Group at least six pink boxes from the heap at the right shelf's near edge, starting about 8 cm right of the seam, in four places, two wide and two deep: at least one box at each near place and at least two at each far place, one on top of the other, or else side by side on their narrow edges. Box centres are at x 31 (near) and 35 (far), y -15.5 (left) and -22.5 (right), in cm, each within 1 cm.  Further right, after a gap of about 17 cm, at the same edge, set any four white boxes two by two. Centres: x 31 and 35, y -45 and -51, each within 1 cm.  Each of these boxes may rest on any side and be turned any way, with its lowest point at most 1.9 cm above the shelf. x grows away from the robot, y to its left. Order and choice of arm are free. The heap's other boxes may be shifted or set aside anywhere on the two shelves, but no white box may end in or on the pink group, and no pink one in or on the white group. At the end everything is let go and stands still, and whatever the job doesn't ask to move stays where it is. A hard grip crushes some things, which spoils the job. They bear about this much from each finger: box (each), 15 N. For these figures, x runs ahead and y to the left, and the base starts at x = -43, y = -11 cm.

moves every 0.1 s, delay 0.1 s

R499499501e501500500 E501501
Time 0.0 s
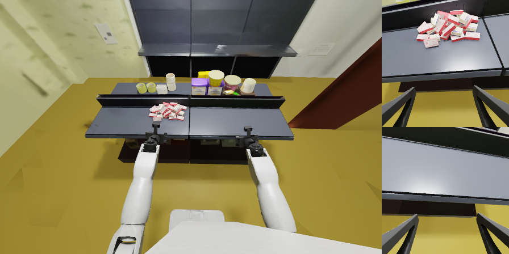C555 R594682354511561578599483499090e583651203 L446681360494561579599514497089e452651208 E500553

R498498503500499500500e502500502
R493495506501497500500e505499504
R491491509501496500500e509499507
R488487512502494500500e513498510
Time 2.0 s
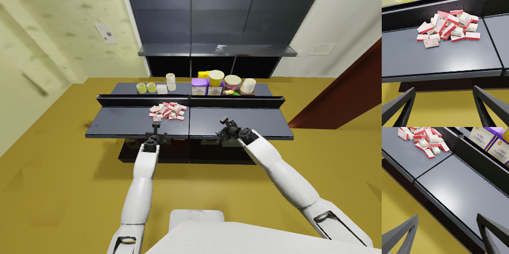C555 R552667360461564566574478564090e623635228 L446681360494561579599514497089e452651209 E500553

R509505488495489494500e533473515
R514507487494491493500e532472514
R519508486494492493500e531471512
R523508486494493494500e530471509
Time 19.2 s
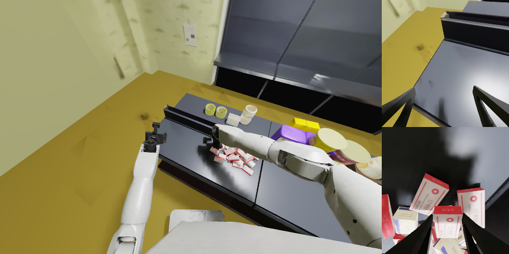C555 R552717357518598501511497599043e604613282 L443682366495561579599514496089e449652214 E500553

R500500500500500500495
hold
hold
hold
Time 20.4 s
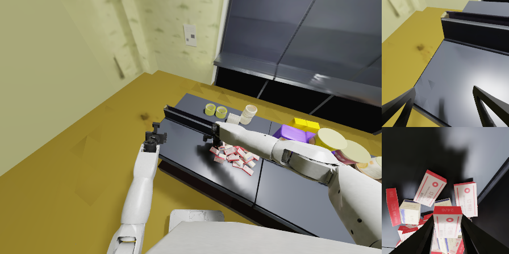C555 R551709357516599501513497599039e608611282 L443682366495561579599514496089e449652214 E500553

R504472498499508508500
R506479499500507506500
R506488497499505504500
R503497496
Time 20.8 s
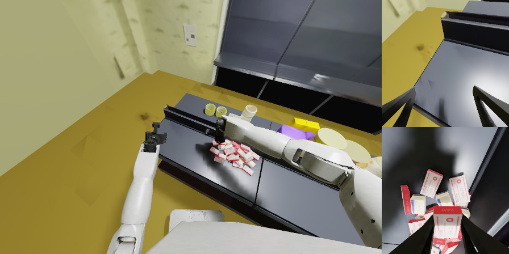C555 R552698358507600500523498597039e615609280 L443682366495561579599514496089e449652214 E500553

R501500497
R499500498
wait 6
R504499497
R508497494
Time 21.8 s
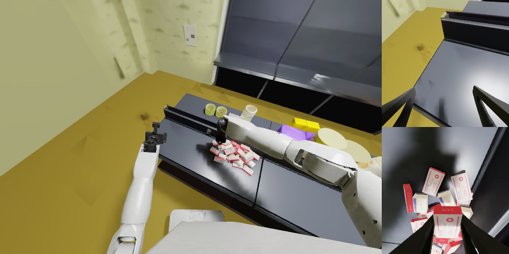C555 R552698357506600499524500597038e616609279 L443682366495561579599514496089e449652214 E500553

R516495487500501499500
R525494482
R530493477500502499500
R531494474e516536449
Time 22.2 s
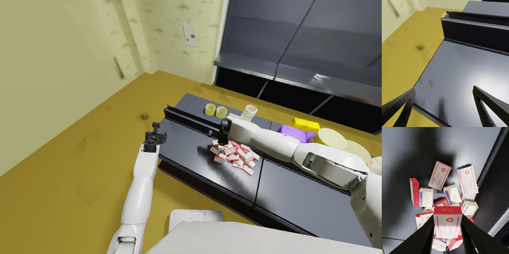C555 R557695352506600499524500597038e621609275 L443682366495561579599514496089e449652214 E500553

R530498467499503499500e514538443
R532500457498503499500e517533442
R538502455498503499500e522526441
R544501455499504498500e527518443
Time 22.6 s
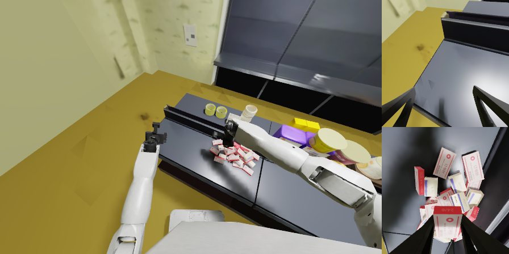C555 R562692345505600499526500597038e625617262 L443682366495561579599514496089e449652214 E500553

R547500457499504498500e529510446
R544501457499503498500e529505450
R540503458e528500454
R535504462499502499500e525497460
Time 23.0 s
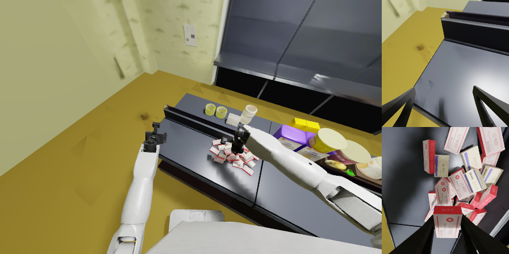C555 R575691333506600499530499595038e633620247 L443682366495561579599514496089e449652214 E500553

R531504466
R528503470499501499500
R527502472499502499500
R529503474e514496467
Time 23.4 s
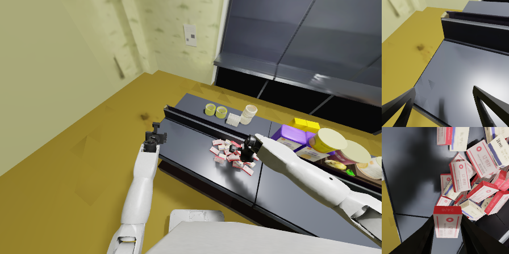C555 R586692320506600497532501595038e641618233 L443682366495561579599514496089e449652214 E500553

R529504473500502499500e512498465
R528507468
R526509463498501499500
R529508467
